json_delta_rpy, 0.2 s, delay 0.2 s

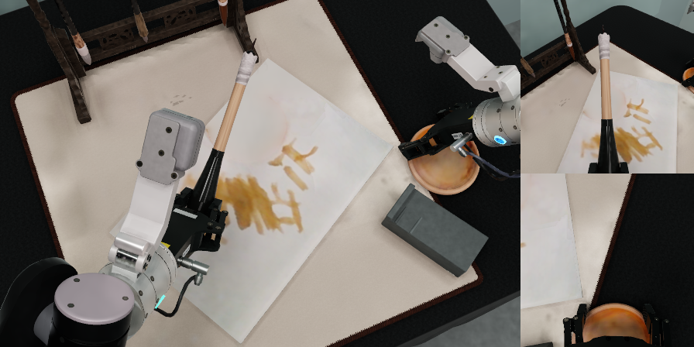R 441 -280 19, 40 18 -90, 35 -94 -4, 72. L 406 51 144, 54 -47 -70, -65 -76 1, 29. Camera 168 66 812, 35 -13 -93, -34 -94 0

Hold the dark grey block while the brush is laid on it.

{"right": {"position": {"x": 4.7, "y": 0.8, "z": 20.9}, "rotation": {"roll": 0.0, "pitch": -0.4, "yaw": 0.0}}, "left": {"grip": 0.00}}
